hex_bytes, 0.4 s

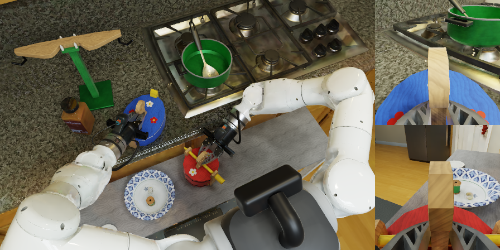R 52 968 358, -64 37 -67, -72 0 69, 14. L -166 886 509, 34 38 86, 93 -1 -37, 14. Camera 977, 0 89 46, 100 0 0

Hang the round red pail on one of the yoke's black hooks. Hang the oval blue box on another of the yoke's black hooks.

BA880565B7387F385DFFFA657105568C58037A9FFF
